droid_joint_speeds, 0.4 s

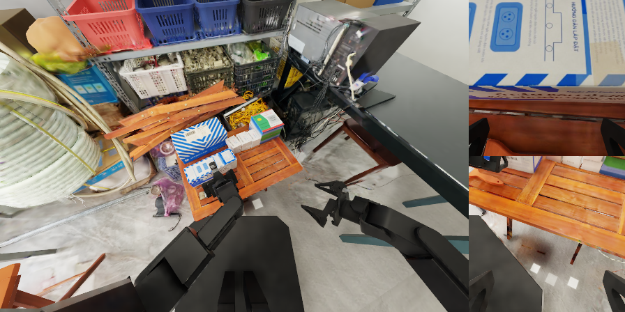R joints 36 39 -9 -115 -29 36 27, 325 -252 156, 52 55 -65, 72 -69 0, 99. L joints -3 1 -42 89 5 71 -41, 432 102 41, 57 32 -76, 48 -88 0, 99. Torso joints 140. Base. Camera 216 24 631, 50 0 -86, 0 -100 0

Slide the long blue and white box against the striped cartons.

[0.00, 0.00, 0.00, 0.00, 0.00, 0.00, 0.00, 0.01, 0.00, 0.00, 0.02, -0.02, 0.04, -0.04, -0.01, 0.00, 0.000, 0.000, 0.000, 0.000]
